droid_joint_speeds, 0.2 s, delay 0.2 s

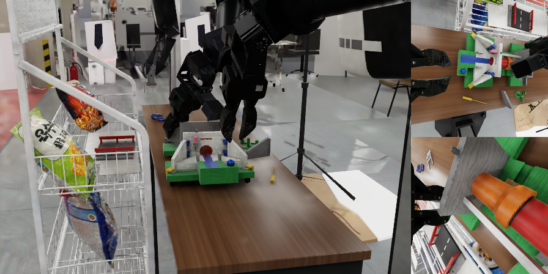R joints 94 -159 -55 -87 15 53 67, 534 -212 67, 28 -44 -85, 86 50 3, 9. L joints -84 57 -95 -108 35 38 -50, 438 151 162, -1 -42 -91, -100 2 0, 19. Camera 698 1046 438, -20 -94 -29, -98 21 0

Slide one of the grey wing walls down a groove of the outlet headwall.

[0.00, 0.00, 0.01, -0.01, 0.01, 0.01, 0.00, 1.00, 0.00, 0.00, 0.00, 0.00, 0.00, 0.00, 0.00, 0.79]
